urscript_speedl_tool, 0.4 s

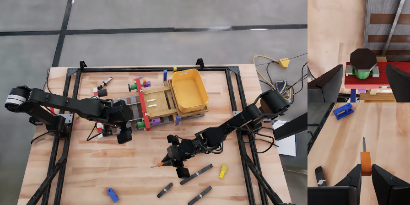R 34 923 144, -75 59 -29, -22 19 96, 11. L -111 890 311, 49 87 11, -22 0 98, 50. Camera 1017, -1 90 43, 100 1 0

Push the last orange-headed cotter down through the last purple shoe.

speedl(in_tool([0.072, 0.029, -0.057, -0.10, -0.08, 0.70]), a=5) # right
rq_move(255) # right
speedl(in_tool([0.000, 0.000, 0.000, 0.00, 0.00, 0.00]), a=5) # left
rq_move(97) # left
